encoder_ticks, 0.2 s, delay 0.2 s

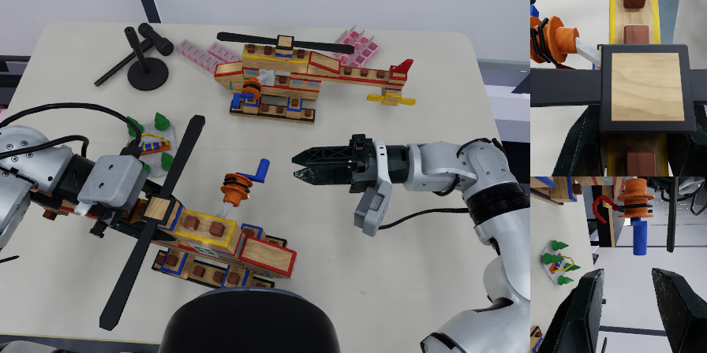R joints -84 -71 77 24 3 -76 0, 275 -51 268, 2 99 -14, 5 14 99, 34. L joints -94 95 -64 -9 -70 17 -89, 195 108 274, -22 -78 -58, -96 28 -1, 31. Camera 63 -5 700, 42 1 -91, 1 -100 0
1088,1237,2919,2322,2079,1180,2049,34,974,3134,1316,1943,1253,2243,1041,31

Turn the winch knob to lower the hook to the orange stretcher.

1009,1210,2972,2196,2156,1304,2123,34,974,3134,1316,1943,1253,2243,1041,0
